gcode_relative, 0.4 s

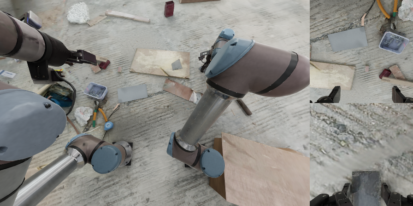R 679 -390 8, 0 1 -100, -74 67 1, 60. L 371 303 422, 48 1 -88, -1 100 1, 88. Camera 95 12 737, 34 2 -94, 3 -100 -1

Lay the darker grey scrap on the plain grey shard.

T1 G91 G1 X-0.3 Y0.2 Z4.4 A0.0 B0.0 C0.0 S54.0
